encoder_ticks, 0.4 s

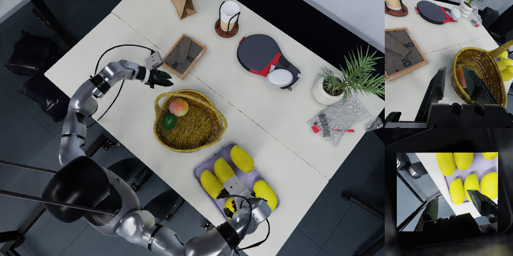R joints -116 -93 118 27 37 -4 91, 237 -312 159, -9 22 -97, 96 -26 -14, 66. L joints -79 55 -53 42 -76 47 -34, 427 138 137, 56 -63 -54, -50 -78 39, 32. Camera 146 -216 1075, 20 18 -96, 65 -76 0
730,994,3388,2353,2464,2006,3088,66,1146,2672,1445,2530,1184,2580,1666,32

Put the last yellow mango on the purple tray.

730,994,3388,2353,2464,2006,3088,66,1146,2672,1445,2532,1183,2577,1661,34
